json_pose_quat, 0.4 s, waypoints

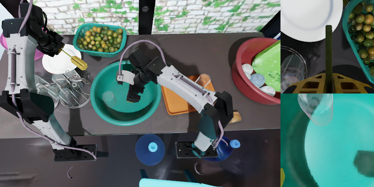R 279 21 171, 3 49 -87, 99 -13 -4, 93. L 459 351 259, 43 4 -90, 73 -60 33, 5. Camera -24 -17 823, 39 -1 -92, -3 -100 0
{"right": {"position": [0.279, 0.021, 0.171], "rotation": [0.182, -0.730, -0.634, -0.178], "gripper": 0.093}, "left": {"position": [0.459, 0.351, 0.259], "rotation": [0.084, 0.870, 0.440, 0.207], "gripper": 0.005}}

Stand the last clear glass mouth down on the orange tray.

{"right": {"position": [0.276, 0.103, 0.152], "rotation": [0.227, -0.624, -0.725, -0.181], "gripper": 0.094}, "left": {"gripper": 0.000}}
